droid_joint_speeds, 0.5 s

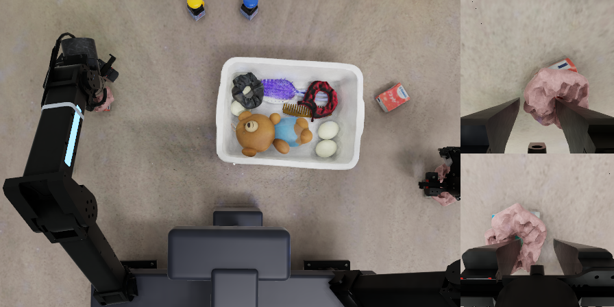R joints -51 125 83 -48 1 -49, 245 -556 39, 0 -2 -100, 4 100 -2, 50. L joints 6 139 107 -45 -13 -46, 501 360 43, 19 26 -95, -82 57 0, 48. Camera 304 16 853, 2 -1 -100, 1 -100 2

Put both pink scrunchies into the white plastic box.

[0.00, 0.00, 0.01, -0.01, 0.01, 0.00, 1.00, 0.00, 0.00, 0.01, 0.00, 0.00, -0.01, 1.00]
